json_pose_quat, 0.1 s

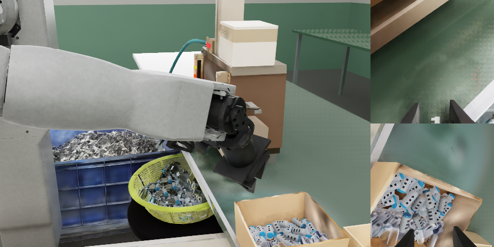R 557 -489 156, 44 32 -84, 70 48 54, 32. L 534 3 13, 72 -44 -54, -61 -77 -18, 25. Camera 297 -1098 527, 18 92 -35, 98 -19 0
{"right": {"position": [0.557, -0.489, 0.156], "rotation": [0.125, 0.446, 0.850, 0.251], "gripper": 0.032}, "left": {"position": [0.534, 0.003, 0.013], "rotation": [0.080, 0.815, -0.328, 0.472], "gripper": 0.025}}

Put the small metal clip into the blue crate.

{"right": {"gripper": 0.033}, "left": {"position": [0.528, 0.008, 0.011], "rotation": [0.080, 0.815, -0.328, 0.471], "gripper": 0.027}}
